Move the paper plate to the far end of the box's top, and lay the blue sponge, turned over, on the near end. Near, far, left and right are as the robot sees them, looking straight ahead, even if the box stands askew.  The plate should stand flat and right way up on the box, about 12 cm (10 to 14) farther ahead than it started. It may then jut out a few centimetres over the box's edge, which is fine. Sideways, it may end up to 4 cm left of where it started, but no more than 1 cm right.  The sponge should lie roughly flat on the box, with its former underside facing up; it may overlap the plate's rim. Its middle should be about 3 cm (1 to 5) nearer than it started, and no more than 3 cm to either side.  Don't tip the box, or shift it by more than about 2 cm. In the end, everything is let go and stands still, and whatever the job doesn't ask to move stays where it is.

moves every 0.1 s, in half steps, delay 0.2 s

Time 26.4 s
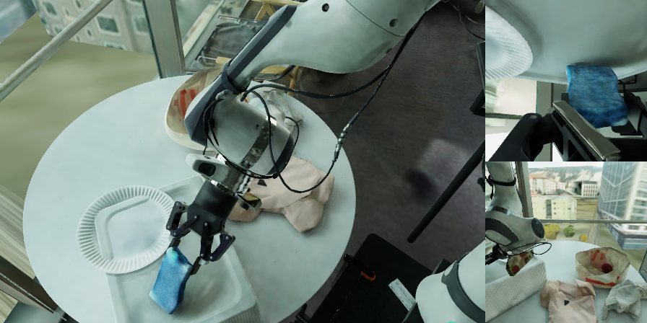C551 R471661315452555432582499442056e569529342

R533536507499492504490
R528534504499494504490
R522530501499494504490
R520530500502494502490
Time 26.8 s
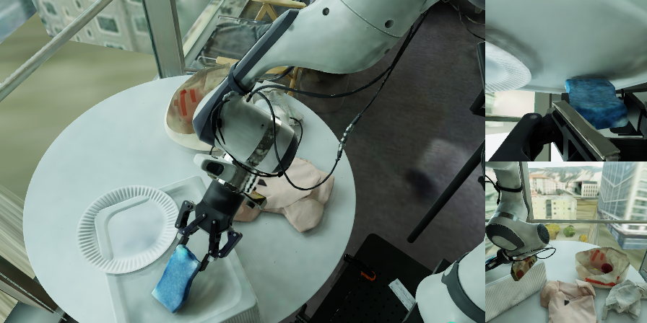C551 R474665318453555431582499443055e569532346

R520530500502494502490
R520532500e499520522
R520534502e500522527
R520530500
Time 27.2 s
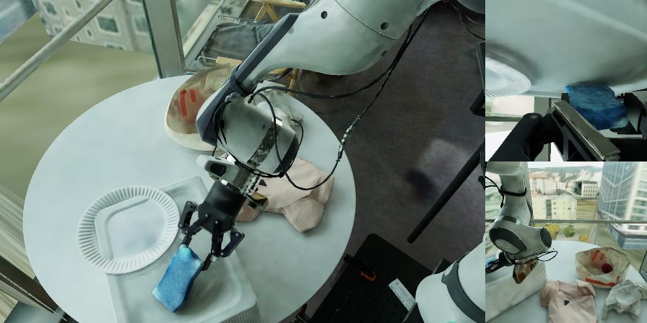C551 R475667319453555431582499443055e569534348

R517524498
R513518495
R512514492
R512512492
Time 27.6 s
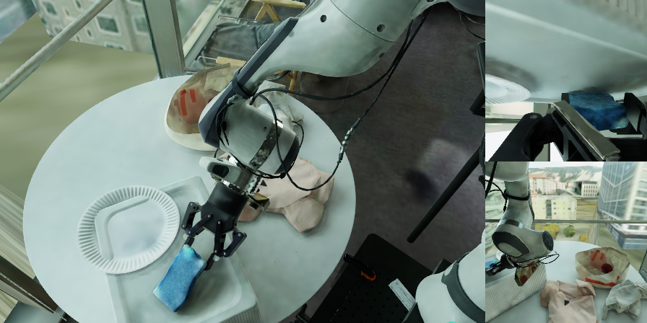C551 R476670320453554430583498444055e570536350

R512510492
R512510492
R512508492
R510506492
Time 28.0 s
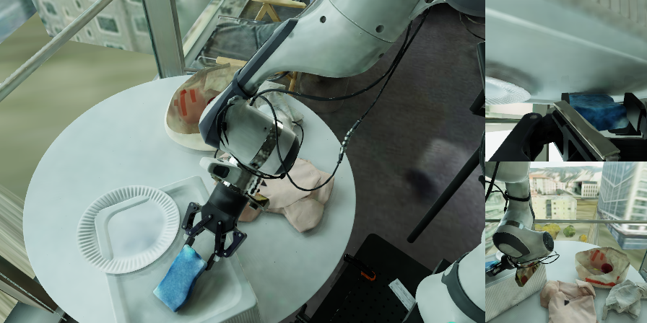C551 R477670321453555430583500444055e570536351

R510504494
R507502495
R507500497
R504500499
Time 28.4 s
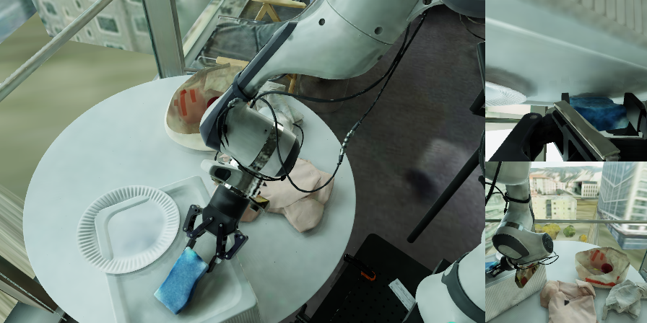C551 R477671320454554430584500445055e569537351

R504498499
hold
hold
hold
